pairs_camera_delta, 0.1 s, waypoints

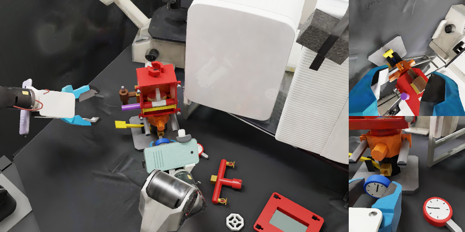R -36 93 1309, -23 -49 84, 97 -18 16, 46. L -235 -27 1245, 65 3 76, -2 -100 5, 62. Camera 1119, 0 -63 -78

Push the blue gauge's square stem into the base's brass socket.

R: position x=+0 y=+0 z=-1 rotation rx=+0.4 ry=+0.2 rz=+0.1 grip=-45 | L: position x=-2 y=-36 z=-7 rotation rx=+12.6 ry=+1.7 rz=+4.1 grip=+1
